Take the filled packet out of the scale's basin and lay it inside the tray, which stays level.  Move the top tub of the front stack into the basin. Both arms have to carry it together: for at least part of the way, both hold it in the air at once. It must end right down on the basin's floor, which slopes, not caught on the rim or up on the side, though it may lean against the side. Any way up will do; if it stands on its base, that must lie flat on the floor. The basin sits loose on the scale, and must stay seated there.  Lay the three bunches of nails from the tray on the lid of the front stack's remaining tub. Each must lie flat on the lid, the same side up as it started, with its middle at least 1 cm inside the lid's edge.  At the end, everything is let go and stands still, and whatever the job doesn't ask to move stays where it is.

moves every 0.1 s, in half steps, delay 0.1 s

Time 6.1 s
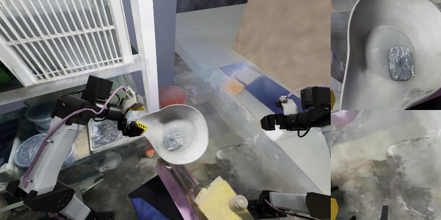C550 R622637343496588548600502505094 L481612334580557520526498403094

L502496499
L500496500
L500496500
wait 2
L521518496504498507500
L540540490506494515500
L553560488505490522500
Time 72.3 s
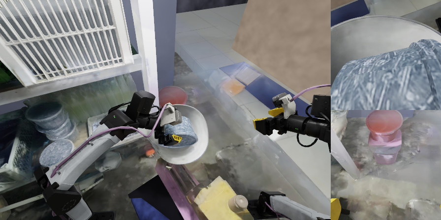C550 R597618339459558571587502549089 L515623331586549514507517402093

R502506487 L503536485483504507490
R502506487 L505536484483504507490
R502506487 L503536485483504507490
R502506487 L503534485483504507490
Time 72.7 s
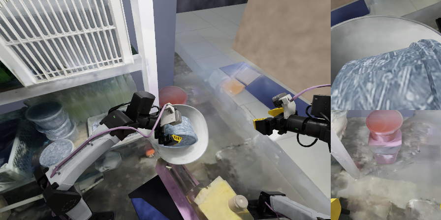C550 R597618339459558571587502549089 L515623331586549515507517402093

R502506487 L503534485481504507490
R503506489 L503534485481504507490
R503506492 L504534487483504507490
R503508496 L503534485483504507490
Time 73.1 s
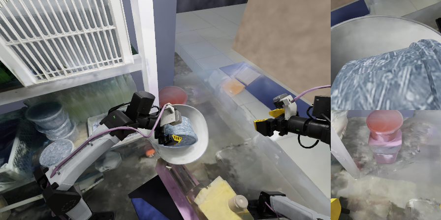C550 R597617338459558571587501549089 L515623331586549515507517402093

R503508501 L503534485483504507490
R503508501 L504534487481504507490
R503506501 L504534487483504507490
R503506501 L505534484483504507490
R503506501 L505534484483504507490
R503506501 L504534487483504507490
R501506502 L504534487483504507514
R501506502 L503534485483504507500
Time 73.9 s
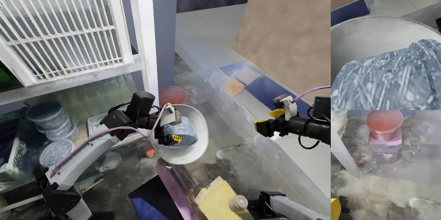C550 R598618338459558571587501549089 L515623331586549514507517402093

R501506502 L505534484483504507500
R501506502 L497544495485498515500
R501506502 L491558505486494521500
R501506502 L489566510486490525500
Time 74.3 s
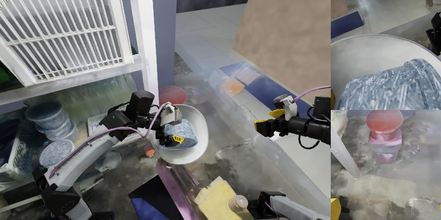C550 R598618338460558571587501549089 L517619327590542508501515401094

R501506502 L481554516486488521500
R501506502 L474542523484484517500
R501506502 L456526523482480514500
R501506502 L437514526481474512500
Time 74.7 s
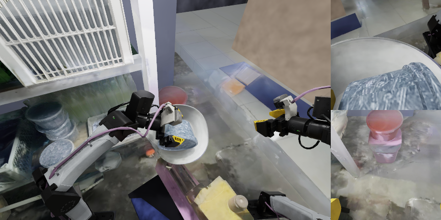C550 R598618338460558571587501549089 L517618326591541505500513401094

R501506502 L416510526480466510500
R501504502 L405516525479460511500
L401546518472456519500
L405572516466452525500
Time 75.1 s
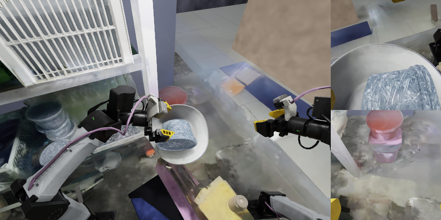C550 R598618338460558570587501549089 L504605326594531516513513402094

L429592524464458530500
L424606528461452534500
L418614529458448536500
L426620527458454536500
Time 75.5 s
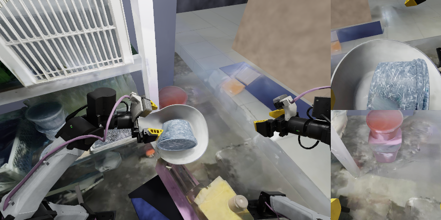C550 R598618338460558570587501549089 L495604326591531527526508404094

L415618524458450536464
L409622525455446535463
L424624524457454534480
L447616523461464534500
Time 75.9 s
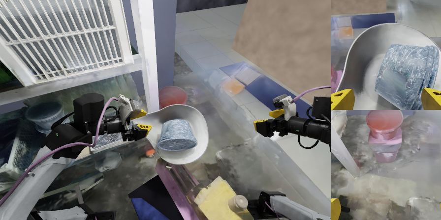C550 R598618338460559570587501549089 L485606326585535540542502409058

L440620524458460533500
L420634528454450533500
L424630524456454532500
L415626519456450532500
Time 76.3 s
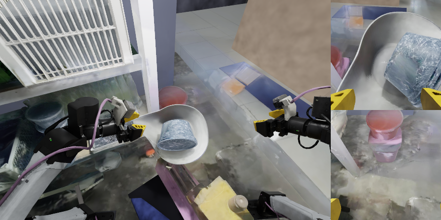C550 R598618338460559570587501549089 L478610328579539548553496416058

L409626520455448530500
L423628520456454532500
L415632519453450531500
L411634519451448532500
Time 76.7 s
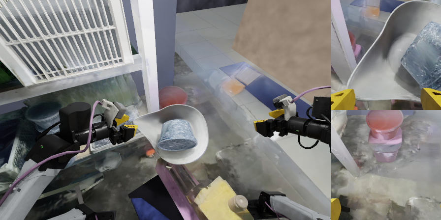C550 R598618338460559570587501549089 L470613329570542558566491426058

L420630515453454531500
L416634517453452531500
L413640516450448530500
L423634513455454530500
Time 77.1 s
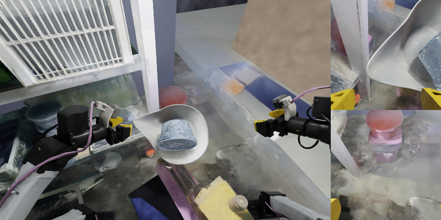C550 R598618338460559570587501549089 L462618332560547564577485438058

L422640514452450529500
L420644515452448529500
L429632510457454529500
L426636514457450529500
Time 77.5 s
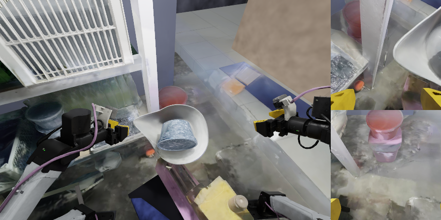C550 R598618338460559570587501549089 L456626334549554568587481454058

L422638516457448529500
L431628511459456530500
L426634514457452529500
L423640517455446530500
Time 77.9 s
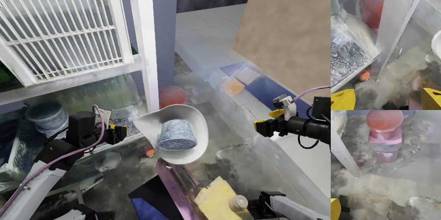C550 R598618338460559570587501549089 L451633337538560571593478470058

L430634512458454531500
L424640510456450532500
L417638509455446530500
L425624503458454531500
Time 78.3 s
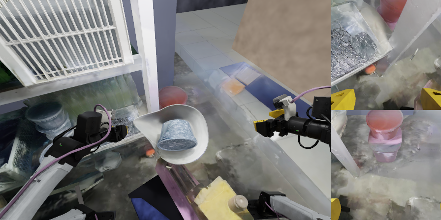C550 R598618338460559570587501549089 L447641341526565571596476487058

L420634503456452532500
L417638500453448531500
L422626493456456532500
L419632492454452533500
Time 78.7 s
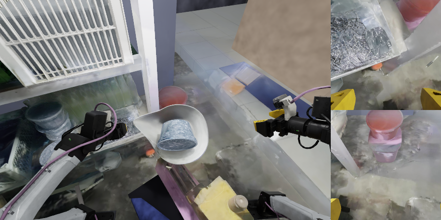C550 R598618338460559570587501549089 L443649346514571570597475506058

L416634490453450531500
L410642495450442533500
L418628486454454533500
L419624483454454533500
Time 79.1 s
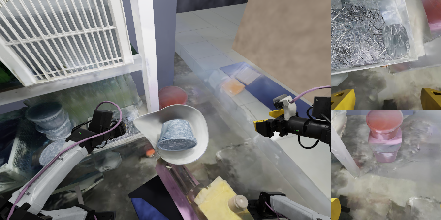C550 R598618338460559570587501549089 L438659351502577564594476526058

L418614486456450532500
L413624493451444532500
L417624496450444533500
L420612485451448532500
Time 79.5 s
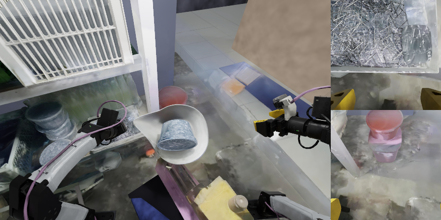C550 R598618338460559570587501549089 L433670357491583556586479546058

L424596474454456533500
L431576459457468534500
L433572454457472534500
L434570451457476534500
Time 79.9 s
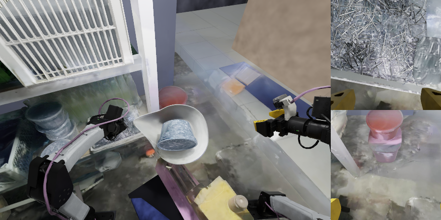C550 R598618338460559570587501549089 L431677362483586548577481561058

L435574453455476535500
L435576448453478536500
L438574446453480536500
L437570445455482535500
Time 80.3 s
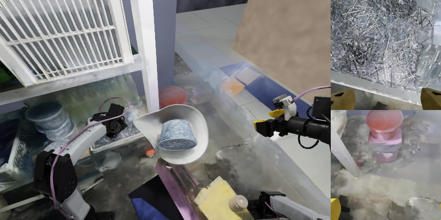C550 R598618338460559570587501549089 L429680365480587545572482567058

L436568443455482535500
L436566443455484535500
L439562439456488537500
L442558436456490537500
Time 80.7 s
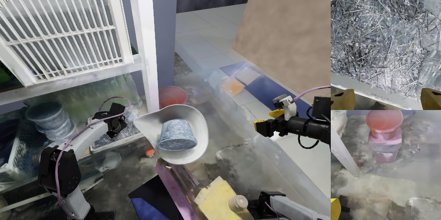C550 R598618338460559570587501549089 L428682367479588542568482572058

L443554433456492537500
L445554434458494536500
L445554434458494536500
L445554434458496536500
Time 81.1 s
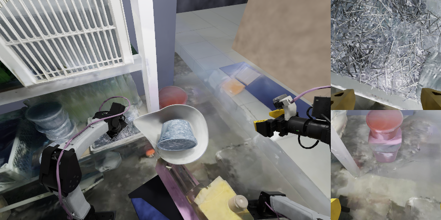C550 R598618338460559570587501549089 L428683367478588541567483573058

L445554434458496536500
L445554434458496536500
L445554434458496536500
L445554434458496536500
L448550435459496535500
L453536441464496530500
L462518448472498524500
